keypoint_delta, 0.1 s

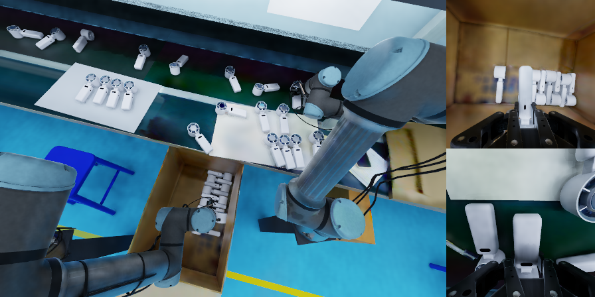R 459 719 678, 7 87 49, -99 0 13, 42. L -14 902 59, 4 99 11, 12 -12 99, 24. Camera 769, 6 90 42, 100 -6 0

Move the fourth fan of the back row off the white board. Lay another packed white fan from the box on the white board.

R500500500460500506541500495 L507427502504481540513486590
